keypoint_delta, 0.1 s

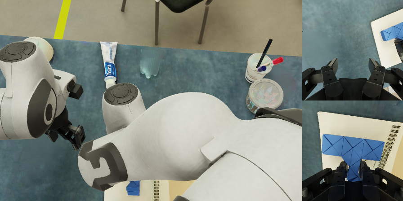R -54 964 228, 2 97 -23, 99 1 11, 21. L -220 877 280, 7 97 -21, 92 -15 -37, 60. Camera 1008, 0 91 41, 100 0 0

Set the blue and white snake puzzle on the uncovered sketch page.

R500512503522501507480500503 L500500500496501501504500498
